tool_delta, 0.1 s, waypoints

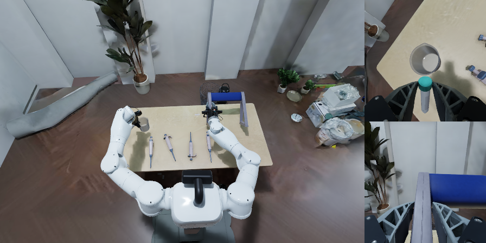R 196 1146 913, -5 10 99, 100 2 5, 25. L -353 1175 781, 4 90 42, 64 30 -70, 20. Camera 1381, -1 83 55, 100 1 0

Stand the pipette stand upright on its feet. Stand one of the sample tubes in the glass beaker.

R489464503502514500475 L524489501505513478480
